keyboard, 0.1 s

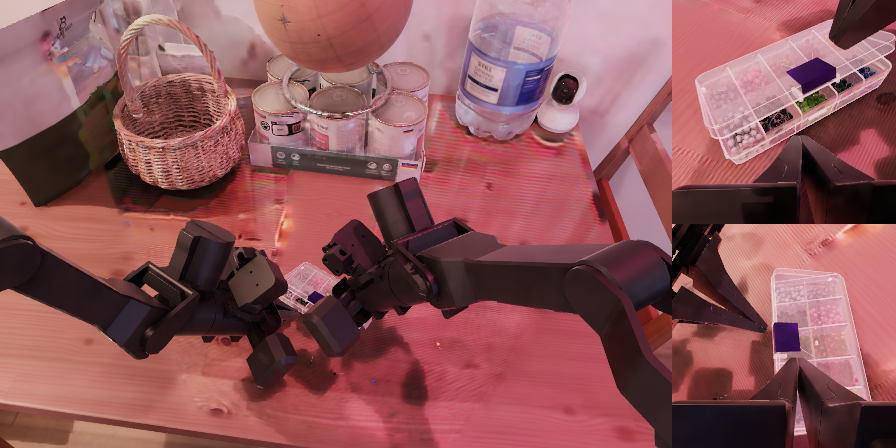R 2 578 382, -55 77 33, 63 11 77, 0. L -63 616 382, 67 65 37, 45 5 -89, 0. Camera 632, 0 75 67, 100 0 0

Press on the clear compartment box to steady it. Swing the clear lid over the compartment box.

R> f1 L> d1
